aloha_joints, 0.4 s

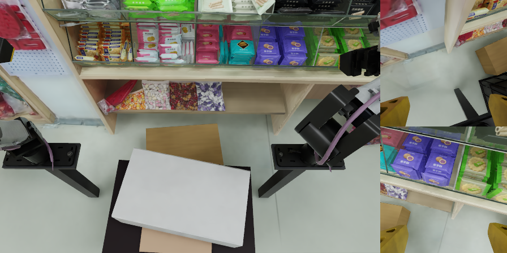R joints -56 51 58 -75 -45 -63, 187 -467 753, 73 18 -66, 27 -96 4, 72. L joints 33 61 72 -85 22 46, 189 448 755, 43 -17 -89, -30 -95 3, 73. Camera -276 -25 1260, 45 -2 -89, 0 -100 2
[0.568, 1.057, 1.262, -1.477, 0.379, 0.806, 0.77, -0.974, 0.887, 1.020, -1.316, -0.788, -1.099, 0.76]

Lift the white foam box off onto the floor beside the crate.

[0.429, 0.973, 1.146, -1.498, 0.442, 0.907, 0.59, -0.876, 0.870, 0.966, -1.474, -0.794, -1.351, 0.59]
